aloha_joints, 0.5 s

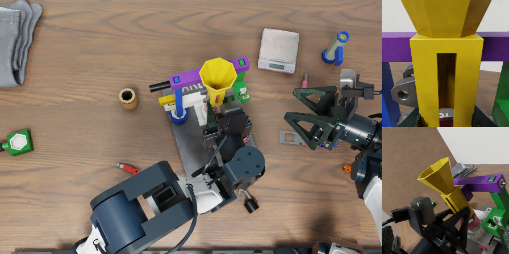R joints -16 69 30 30 -80 24, 290 -161 273, 44 90 -2, 76 -38 -53, 91. L joints -61 116 49 65 -77 -2, 340 -16 179, 96 29 -1, 29 -96 0, 30. Camera 22 38 925, 33 0 -95, 0 -100 0
[-1.073, 2.019, 0.861, 1.136, -1.345, -0.031, 0.33, -0.272, 1.196, 0.527, 0.531, -1.397, 0.423, 1.00]

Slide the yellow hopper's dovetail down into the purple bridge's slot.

[-1.076, 2.026, 0.862, 1.137, -1.350, -0.034, 0.47, -0.272, 1.196, 0.527, 0.531, -1.397, 0.423, 1.00]
